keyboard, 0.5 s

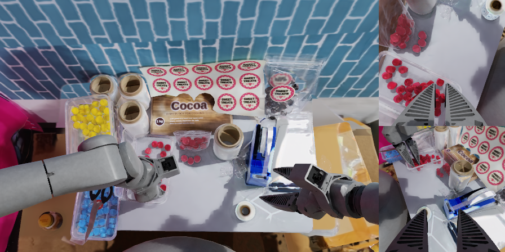R 176 814 147, -47 84 27, 50 1 87, 71. L -128 913 162, 11 99 4, 34 0 -94, 22. Base. Camera 954, -4 93 36, 100 4 0

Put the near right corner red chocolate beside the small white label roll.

R> d15 r16 w16 k1 l1 L> f3 s1
